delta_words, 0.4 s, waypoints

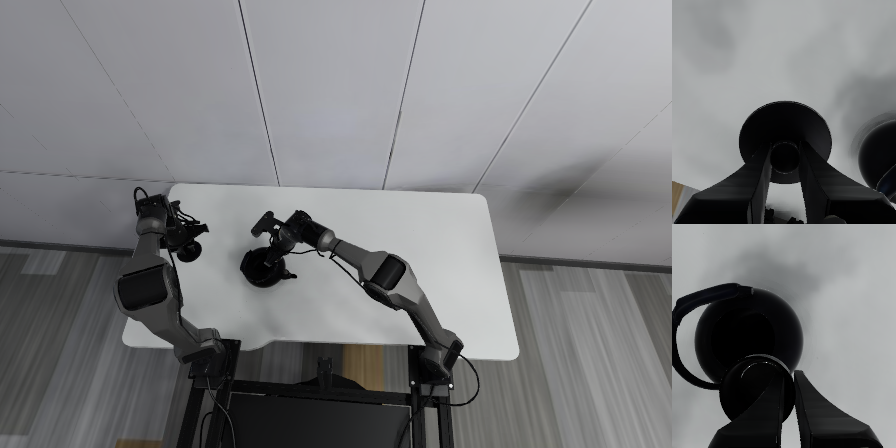R -158 950 463, -33 93 18, 50 2 86, 7. L -422 928 446, -1 100 0, 92 1 40, 21. Camera 1092, 1 87 50, 100 -2 0

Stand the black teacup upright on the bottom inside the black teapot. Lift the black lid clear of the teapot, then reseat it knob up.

R left 29 up 5 tipaway 0 close 7 L left 1 tipaway 0 close 16
